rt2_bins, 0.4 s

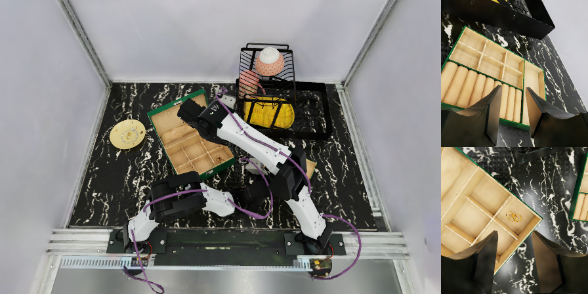R 330 20 181, 60 -21 -78, -33 -94 0, 44. L 244 -182 90, 88 -46 -11, -33 -76 56, 30. Camera -164 4 951, 50 2 -86, 1 -100 -1

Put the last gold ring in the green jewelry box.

0 128 128 128 128 128 128 119 128 128 129 128 128 129 163
